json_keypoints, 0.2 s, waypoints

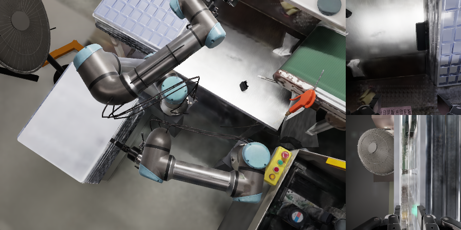R -357 370 -124, -15 99 -6, 4 -5 -100, 30. L 382 292 437, 49 1 -87, -1 100 1, 88. Camera -326 -33 1478, 18 15 -97, 64 -77 0
{"right": {"points": [-339.0, 251.9, -117.1, -357.8, 371.7, -99.1, -355.9, 369.1, -149.0]}, "left": {"points": [323.0, 290.5, 541.2, 381.5, 345.8, 437.2, 383.1, 238.2, 436.6]}}

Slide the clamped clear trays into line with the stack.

{"right": {"points": [-341.9, 267.9, -115.3, -359.9, 387.9, -98.4, -358.0, 385.0, -147.6]}}
